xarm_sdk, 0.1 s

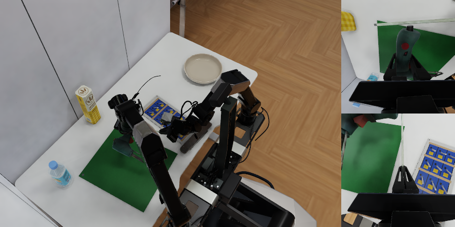R 263 60 67, 76 25 -60, 32 -95 0, 6. L 363 169 109, 19 -8 -98, -95 -28 -16, 34. Camera -158 613 1237, 31 -46 -83, -83 -56 0
right.set_servo_cartesian([263.1, 60.4, 67.4, 179.9, -53.4, 18.6])
right.set_gripper_position(50)
left.set_servo_cartesian([362.9, 168.6, 109.1, -170.4, -7.6, -75.0])
left.set_gripper_position(295)

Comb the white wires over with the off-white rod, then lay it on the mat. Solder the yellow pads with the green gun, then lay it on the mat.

right.set_servo_cartesian([270.2, 89.7, 65.5, 179.7, -53.1, 12.8])
right.set_gripper_position(0)
left.set_servo_cartesian([368.5, 204.0, 93.3, -173.7, -2.9, -69.8])
left.set_gripper_position(0)
